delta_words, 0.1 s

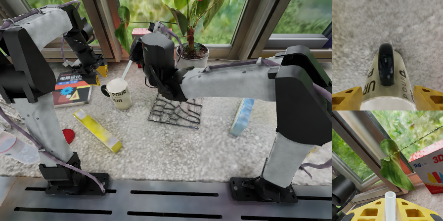R -92 253 480, -36 -3 93, 74 60 30, 9. L -288 411 484, 15 99 -4, 21 1 98, 52. Camera 560, -1 80 60, 100 1 0

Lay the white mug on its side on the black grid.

R right 39 down 11 near 2 tipnear 6 ccw 3 tipleft 3 close 7 L left 1 down 8 tipnear 1 tipright 1 close 1
